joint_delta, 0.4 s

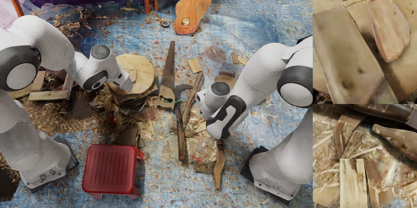R joints -6 15 0 -164 5 179 -22, 217 -212 77, -1 0 -100, 91 40 -1, 64. L joints -2 7 19 -156 7 170 32, 348 227 152, 14 -3 -99, -49 -87 -4, 45. Camera -234 14 1115, 45 1 -90, 5 -100 1

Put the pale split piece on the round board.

R502507498505500499501501 L501495502494502497500494
